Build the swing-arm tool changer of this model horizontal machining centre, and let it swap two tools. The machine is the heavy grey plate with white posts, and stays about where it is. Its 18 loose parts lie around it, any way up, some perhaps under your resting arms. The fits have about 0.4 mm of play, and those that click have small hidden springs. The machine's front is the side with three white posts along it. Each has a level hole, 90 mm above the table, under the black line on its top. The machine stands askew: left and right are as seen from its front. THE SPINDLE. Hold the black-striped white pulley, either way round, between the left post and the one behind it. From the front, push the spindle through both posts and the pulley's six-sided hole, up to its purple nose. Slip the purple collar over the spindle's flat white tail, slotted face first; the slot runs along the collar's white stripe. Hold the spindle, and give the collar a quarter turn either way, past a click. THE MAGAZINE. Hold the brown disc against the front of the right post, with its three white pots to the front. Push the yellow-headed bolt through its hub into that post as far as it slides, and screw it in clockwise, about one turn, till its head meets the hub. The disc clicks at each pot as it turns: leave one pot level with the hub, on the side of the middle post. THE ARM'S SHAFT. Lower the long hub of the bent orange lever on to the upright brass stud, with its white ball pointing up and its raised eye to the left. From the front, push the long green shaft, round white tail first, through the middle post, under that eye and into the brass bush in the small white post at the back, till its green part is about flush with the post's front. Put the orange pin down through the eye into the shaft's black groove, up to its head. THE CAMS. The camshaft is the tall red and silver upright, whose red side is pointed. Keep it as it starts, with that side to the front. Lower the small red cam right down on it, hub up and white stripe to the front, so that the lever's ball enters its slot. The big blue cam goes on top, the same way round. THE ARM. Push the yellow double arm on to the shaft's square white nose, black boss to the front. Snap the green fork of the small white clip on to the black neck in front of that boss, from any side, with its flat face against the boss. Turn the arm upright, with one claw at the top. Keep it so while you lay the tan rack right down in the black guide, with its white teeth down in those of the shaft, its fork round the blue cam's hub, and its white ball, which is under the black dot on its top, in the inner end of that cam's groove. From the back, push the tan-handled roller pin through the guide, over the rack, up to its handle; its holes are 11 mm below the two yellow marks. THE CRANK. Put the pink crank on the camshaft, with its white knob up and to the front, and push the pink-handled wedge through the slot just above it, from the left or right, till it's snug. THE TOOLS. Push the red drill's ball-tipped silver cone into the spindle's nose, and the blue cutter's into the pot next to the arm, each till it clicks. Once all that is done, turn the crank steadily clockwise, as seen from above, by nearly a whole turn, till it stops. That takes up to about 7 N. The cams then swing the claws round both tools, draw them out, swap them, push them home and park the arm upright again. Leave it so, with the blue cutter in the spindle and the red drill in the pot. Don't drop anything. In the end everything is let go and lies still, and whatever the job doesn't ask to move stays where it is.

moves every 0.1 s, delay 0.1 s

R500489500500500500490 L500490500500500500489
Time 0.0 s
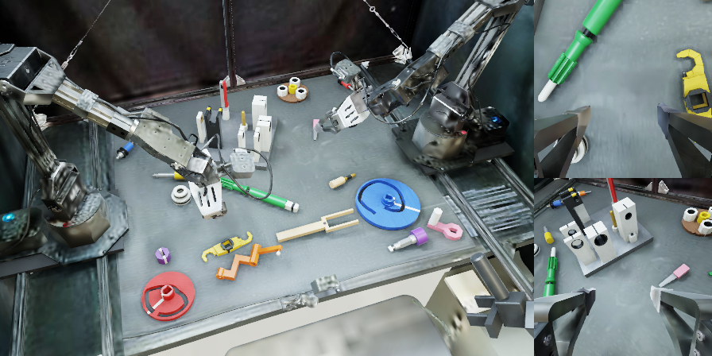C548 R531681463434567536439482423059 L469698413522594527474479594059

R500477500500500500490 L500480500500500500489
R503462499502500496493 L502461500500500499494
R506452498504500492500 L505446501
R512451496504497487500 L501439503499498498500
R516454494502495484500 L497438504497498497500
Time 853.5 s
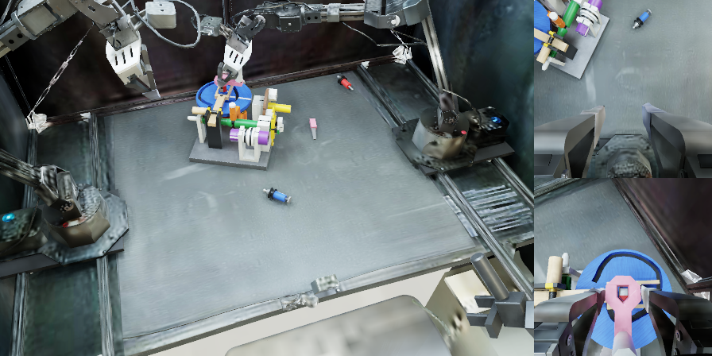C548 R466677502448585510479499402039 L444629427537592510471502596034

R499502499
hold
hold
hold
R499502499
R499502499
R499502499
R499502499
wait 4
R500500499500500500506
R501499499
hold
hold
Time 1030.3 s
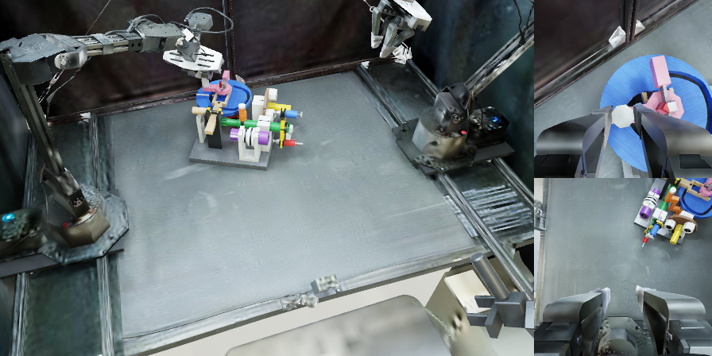C548 R556629458465593489528499404028 L455676507520582554405502532018

L502500505
L502500504
L502500502
hold
hold
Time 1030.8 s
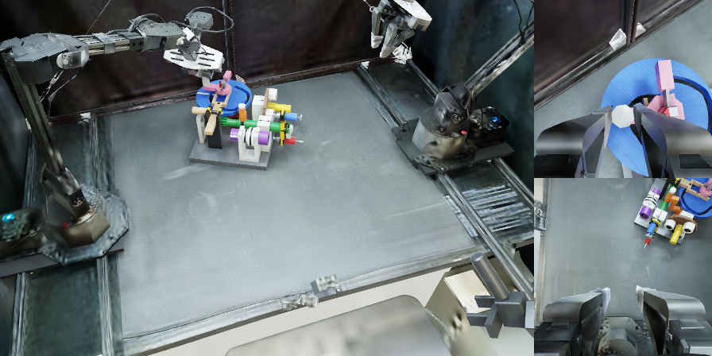C548 R556629458465593489528499404028 L455676508520582554405502532018

L502500502
L503500504
L503499506
L502500504
L503500503
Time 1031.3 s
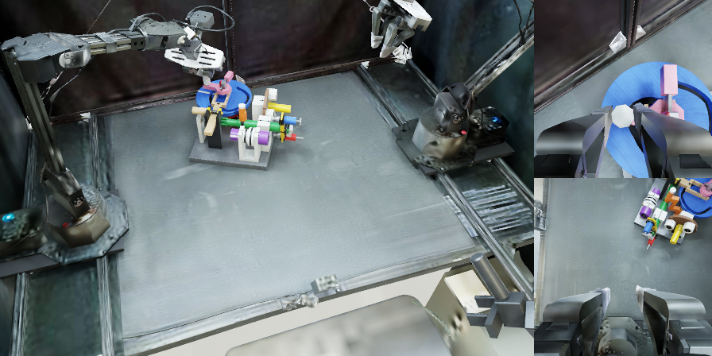C548 R556629458465593489528499404028 L456676510520582554405502532018

L503500504
L504499505
L504499505
L504499505
L504500504
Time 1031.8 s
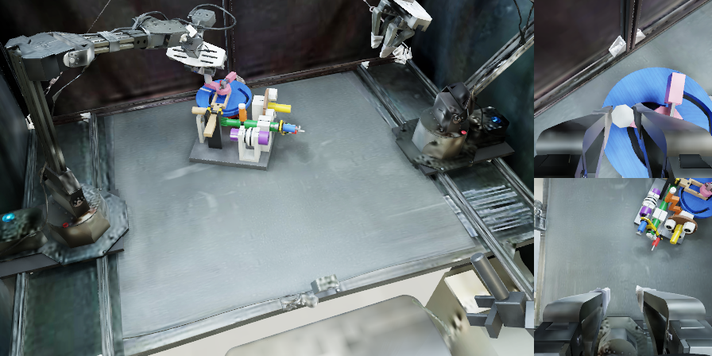C548 R556629458465593489528499404028 L457676512520582554405502532018

L505499505
L505499504
L505500504
L505500504
L506500504
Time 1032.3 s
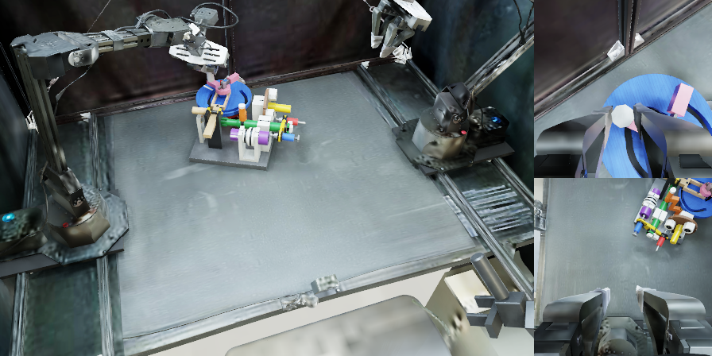C548 R556629458465593489528499404028 L458676514520582554405502532018

L505500503
L505499503
L506499503
L507499503
L506499502
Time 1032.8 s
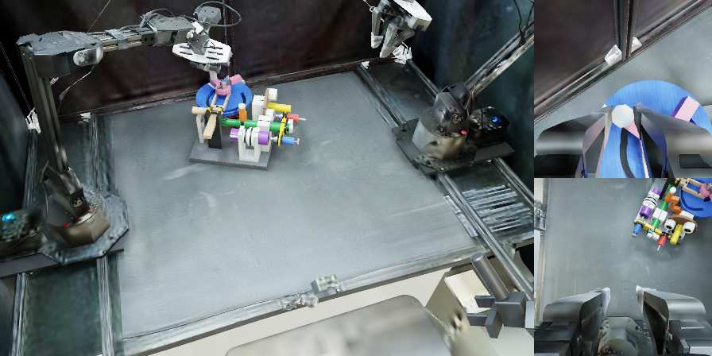C548 R556629458465593489528499404028 L460676515520582554405502532018

L506499501
L506499502
L507499502
L507499502
L507499501
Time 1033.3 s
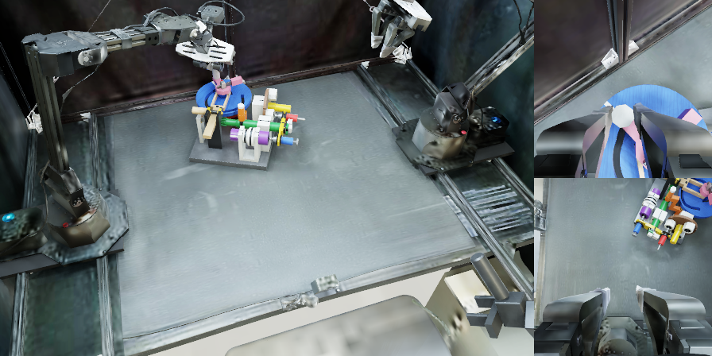C548 R556629458465593489528499404028 L462676516520582554405501532018

L507499501
L508499501
L508499501
L506499500
L503499500
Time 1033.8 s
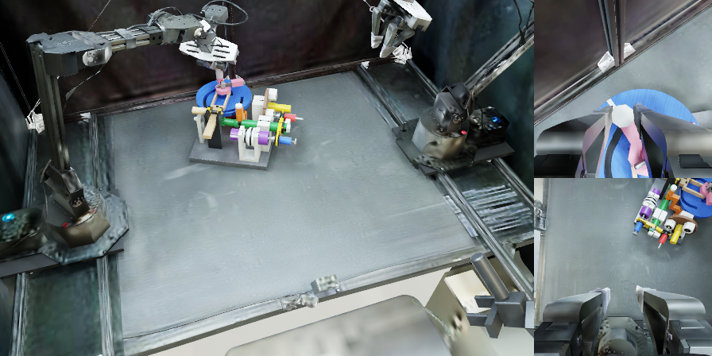C548 R556629458465593489528499404028 L464676517520582554405501533018

L502499499
L502499499
L503499499
L503499499
L503499499
L503499499
L503499499
L502499499
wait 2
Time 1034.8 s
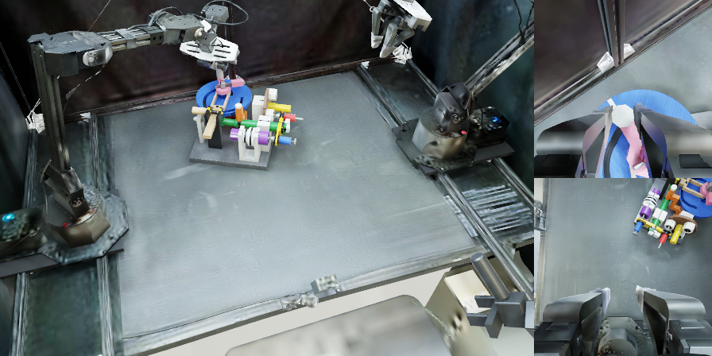C548 R556629458465593489528499404028 L464676517519582554405501532018

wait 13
L505499499
L508498499501501499490
L511498498
L513498497501502499490
L512498497
L513498496
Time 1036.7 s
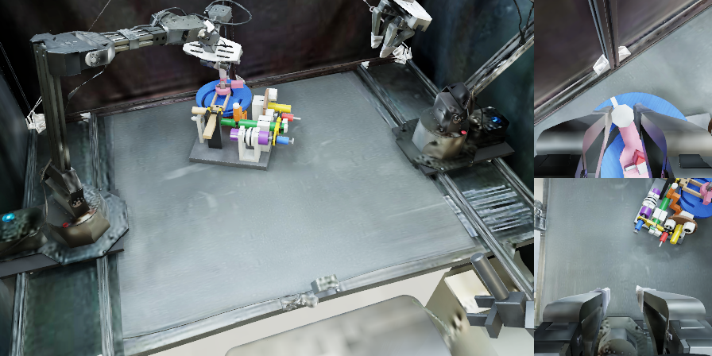C548 R556629458465593489528499404028 L467676517520581555406501533018

L514498495500502499490
L515498494
L516498493
L518499493
L518499493
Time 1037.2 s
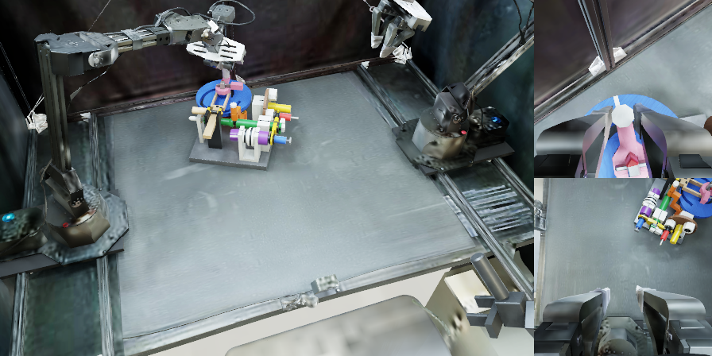C548 R556629458465593489528499404028 L470676517520581555406501533018

L515499493
L508500495499499500490
L504500498
L505500497
L505500495499499500490
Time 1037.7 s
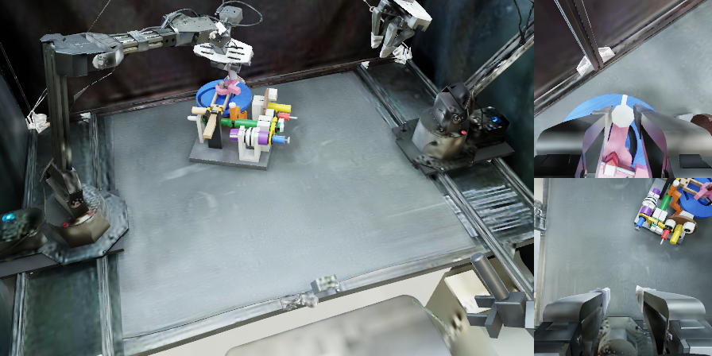C548 R556629458465593489528499404028 L474676515521581554406502533018

L506500494
L507499493
L509500491
L510500489
L511500487
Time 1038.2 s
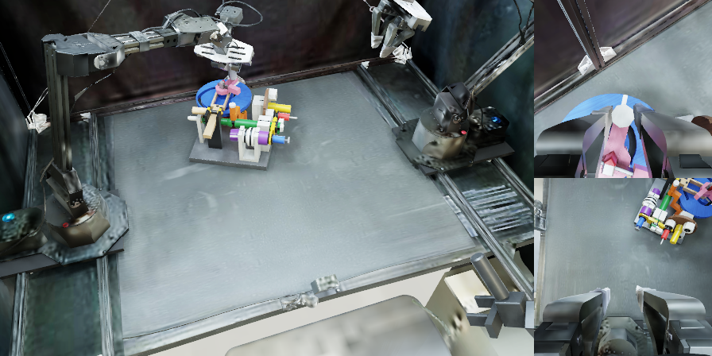C548 R556629458465593489528499404028 L474676515519581555405501531018

L512501486
L513500484
L514499484
L514500484
L513500484
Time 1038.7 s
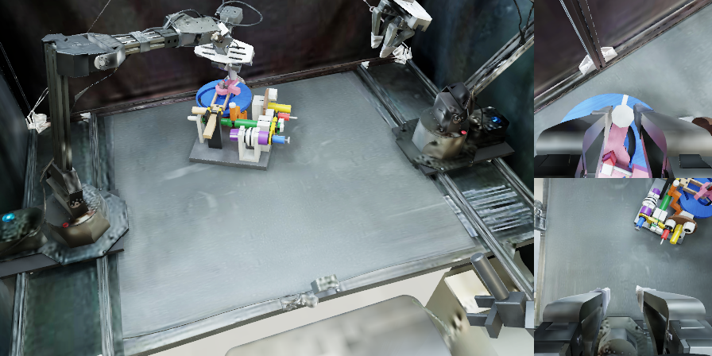C548 R556629458465593489528499404028 L474676515518581556404501530018

L514500484
L514500484
L514500484
L514500484
L514500484
L514500484
L514500484
L514500484
L514500484
L514500484
L514500484
L514500484
L513500485499503500490
L512500486
L511500488
L511500489499502499490
L510500490
L509501491
L509501492
L508501494
L508501494
L508502493
L508502493
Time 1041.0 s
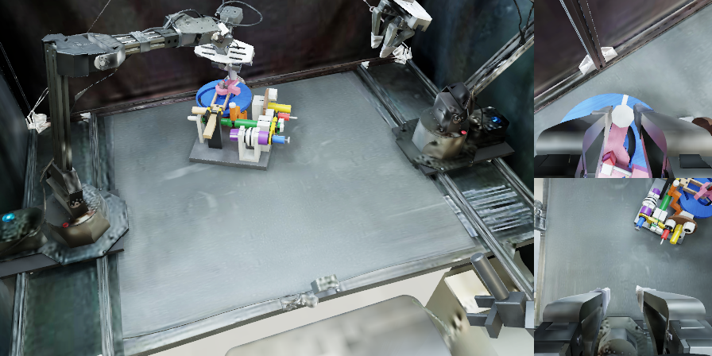C548 R556629458465593489528499404028 L474676515518581555404501529018

L508502493
L508502493
L508502493
L508502493
L508502493
L508502493
L508501493
L508502493
L508501493
L508501493
L508502493
L508501493
L508501493
L508501493
L509501493
L510501492
L511501491
L511501491
L512501490500503499490
L514501490500503499490
L513501489500503499490
L514501490500503499490
L500500500500500500490
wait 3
L503500498
L504500497
L505500496
L506500495500502499490
L507500494
L508500494
L510500493
L511500492
L511499491
L513499490500503499490
L514499490500504499490
L515499488500504499490
L516499488500504499490
L517499487500504499490
L518499486500504499490
L519499485499505498490
L520499485499505498490
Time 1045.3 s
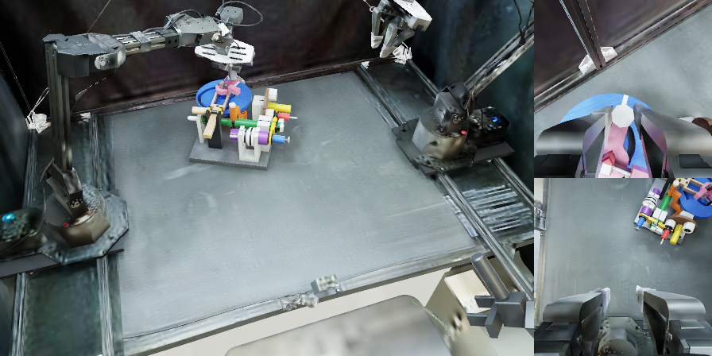C548 R556629458465593489528499404028 L474676515518581556404501529018

L521499484499505498490
L516499488500504499490
L500500500500500500490
hold
L500499499
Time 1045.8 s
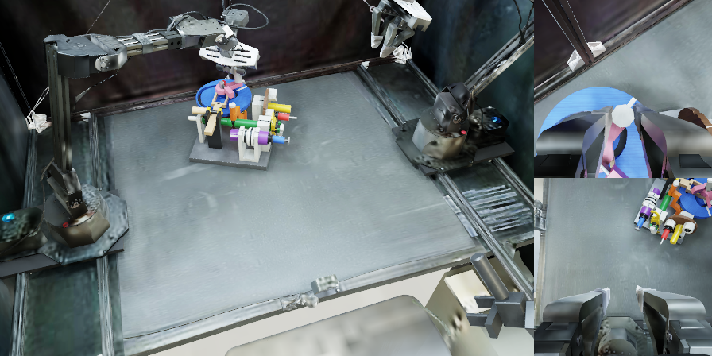C548 R556629458465593489528499404028 L477676512520582554405502532018

L500499499
hold
L500498497
L500497495
L500497494
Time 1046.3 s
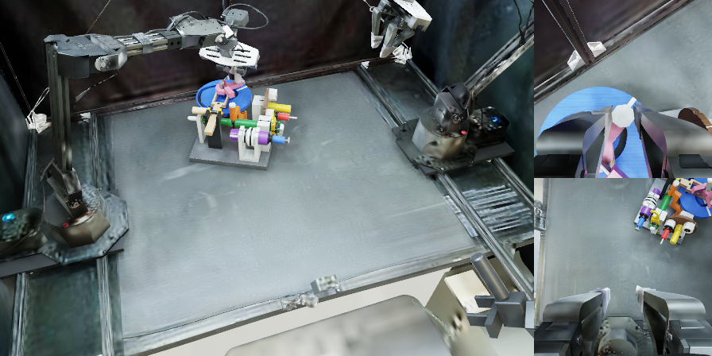C548 R556629458465593489528499404028 L477676512520582554405502532018

L501497492
L501498492
L501497492
L500497492
L499498493
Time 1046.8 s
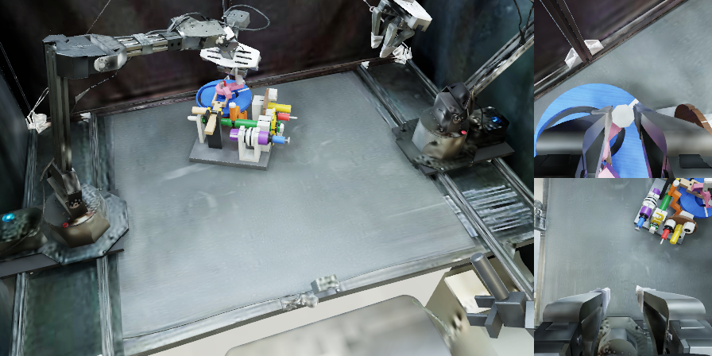C548 R556629458465593489528499404028 L478676510520582554406502533018

L499498495
L498497496
L498497496
L498497496
L499497496
L499497496
L498498496
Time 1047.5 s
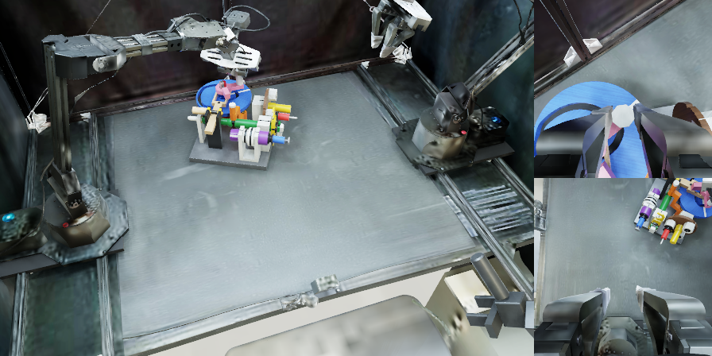C548 R556629458465593489528499404028 L479676509520582554405502533018

L499498496
L498498496
L499497497
L499498496
L499498496
L499498496
L499498496
L499498496
L499498497
L500500500
L500500500
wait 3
L500499501
L500499501500500500520
L500500501500500500520
L500499502500500500516
L496499506
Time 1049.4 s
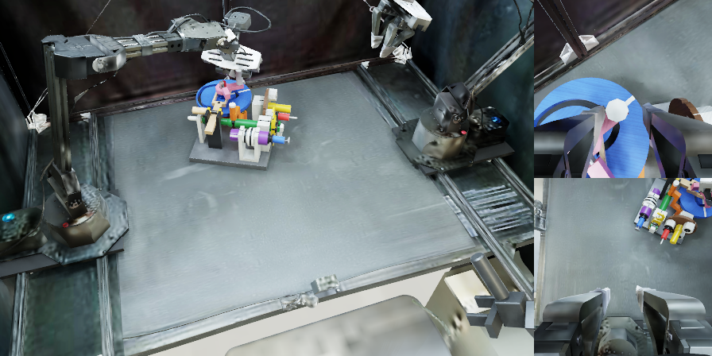C548 R556629458465593489528499404028 L480676507521582553406503533036

L494499508
L494498508
L494498508
L494498508
L494498508
L494498508
L494498508
L495495505
L495491501
L495486498
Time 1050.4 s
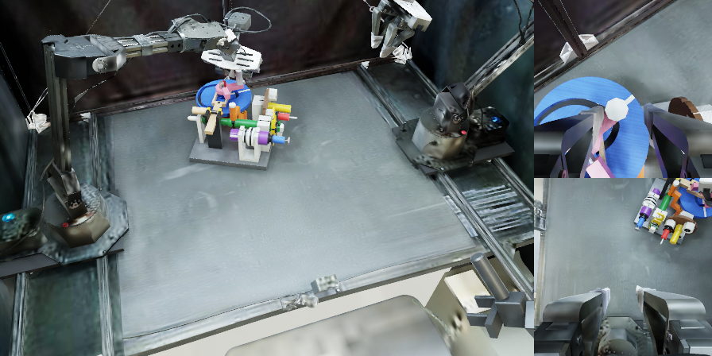C548 R556629458465593489528499404028 L479676507520582553406502533036

L495482496
L495482494
L496483493
L497483491
L498485491
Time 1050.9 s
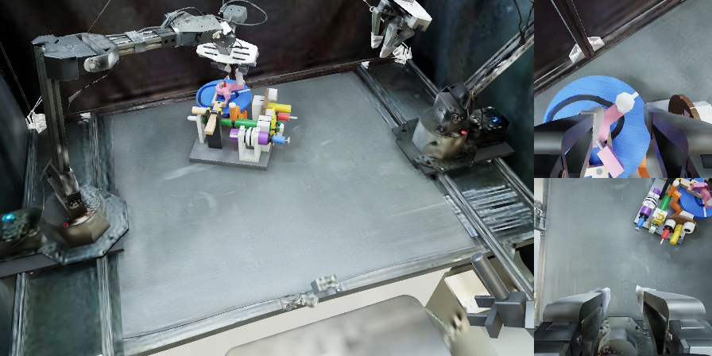C548 R556629458465593489528499404028 L477670505520582554405502532036

L494483481500504501500
L489481471499507502500
L486481464498509503500
L490489475498506502500
L490490474497507502500
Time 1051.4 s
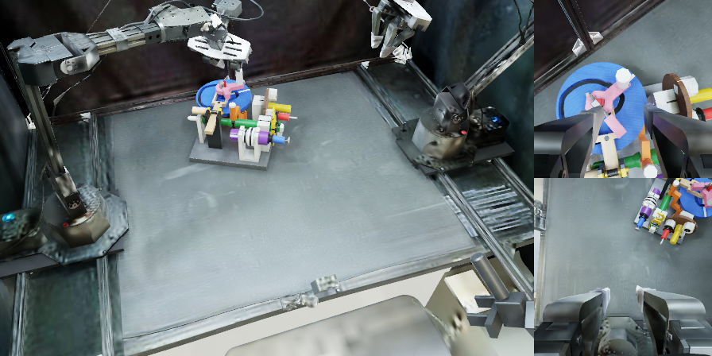C548 R556629458465593489528499404028 L473661495523583551408501539036

L487490471497508503500
L485487464497510504500
L490492475498507503500
L490493474497507503500
L487493471496509503500
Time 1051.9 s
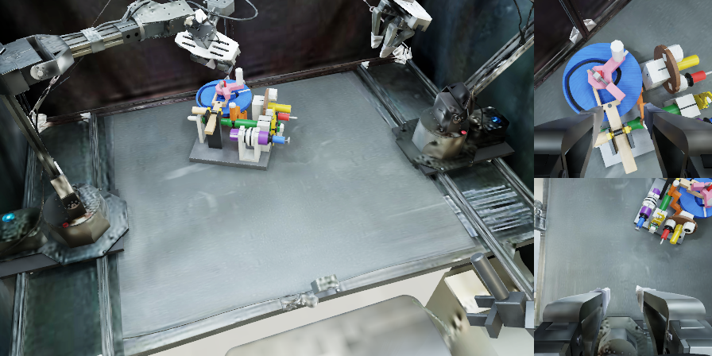C548 R556629458465593489528499404028 L468655484526585546413499550036

L485489465496510503500
L490494475497507502500
L490495474497508503500
L488493471497510504500
L486489465496512503500
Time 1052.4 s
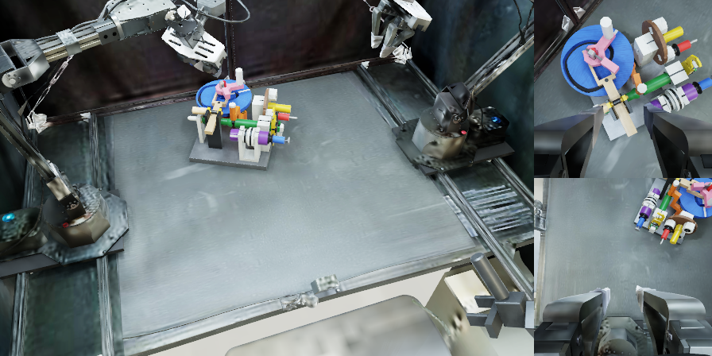C548 R556629458465593489528499404028 L463649472529587540421498561036

L491495475497508503500
L490496475497508503500
L489495470496511503500
L487492465496513503500
L491497476497509503500
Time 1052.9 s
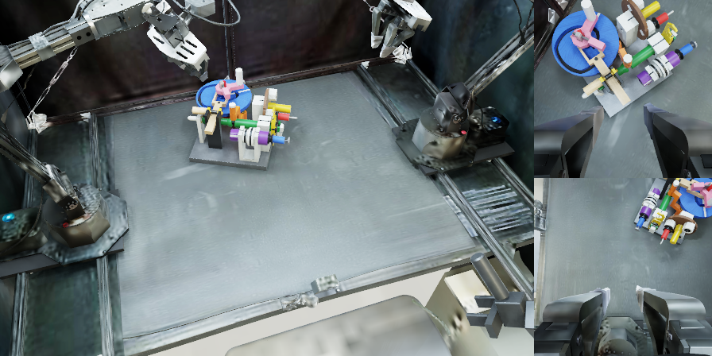C548 R556629458465593489528499404028 L457642459533588533431499573036

L491497475496509503500
L490496471496512504500
L487492465496514504500
L487490463496515504500
L487489464496515503500
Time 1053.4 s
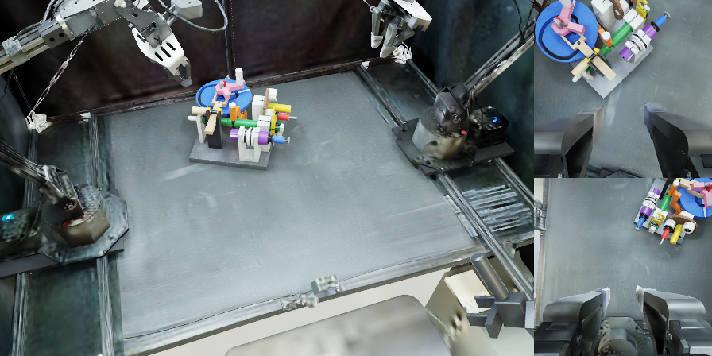C548 R556629458465593489528499404028 L451637446535590524445499584036

L488489467497514503500
L493493478498510502500
L496495482498509502500
L497496484498508502500
L498496484498508502500
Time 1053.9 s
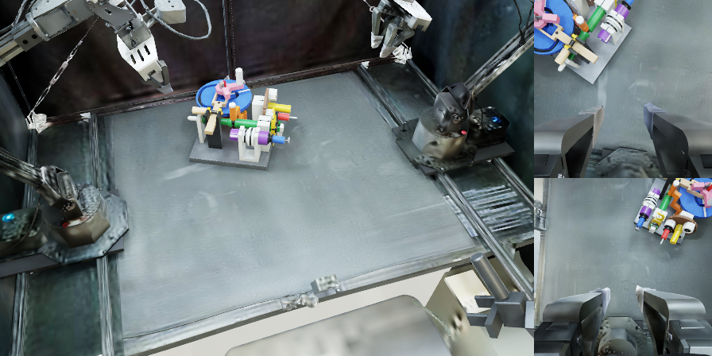C548 R556629458465593489528499404028 L446632435537591517459500591036

L499497487498507502500
L501499493498505502500
L502500494498504502500
L502501494498503502500
L502500494499504502500
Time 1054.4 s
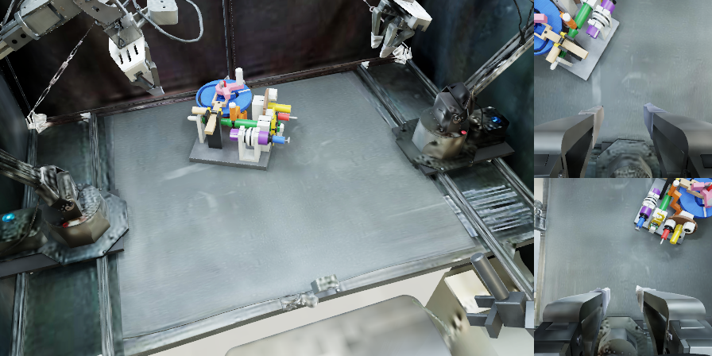C548 R556629458465593489528499404028 L444630430538592513466501594036

L503501494499504502500
L504502497499503501500
L504502497499502502500
L503502497498502502500
L504503498498502502500
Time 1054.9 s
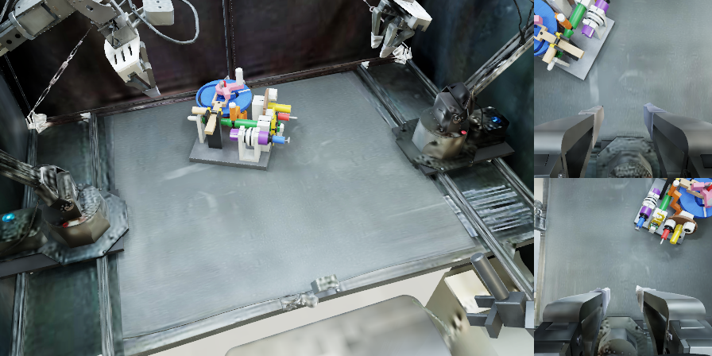C548 R556629458465593489528499404028 L443629428538592512469501595036

L504502498
L504502499499502502500
L505503499
L505504500
L505504500
